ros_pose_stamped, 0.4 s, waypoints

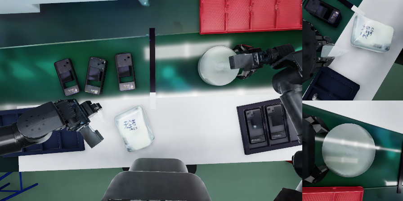R 362 -332 10, -5 28 -96, 98 18 0, 98. L 163 269 84, -7 -6 -100, -57 82 -1, 40. Camera 276 -8 861, -9 5 -99, 0 -100 -5
right_pose: {position: {x: 0.3622, y: -0.3317, z: 0.0102}, orientation: {x: -0.635, y: -0.759, z: -0.095, w: 0.109}}
right_gripper: {position: 0.0980}
left_pose: {position: {x: 0.1626, y: 0.2690, z: 0.0837}, orientation: {x: 0.300, y: -0.953, z: 0.017, w: 0.043}}
left_gripper: {position: 0.0401}

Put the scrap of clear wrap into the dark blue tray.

right_pose: {position: {x: 0.3623, y: -0.3318, z: 0.0102}, orientation: {x: -0.634, y: -0.760, z: -0.093, w: 0.110}}
right_gripper: {position: 0.0957}
left_pose: {position: {x: 0.1471, y: 0.3197, z: 0.0827}, orientation: {x: 0.261, y: -0.964, z: 0.012, w: 0.040}}
left_gripper: {position: 0.0335}
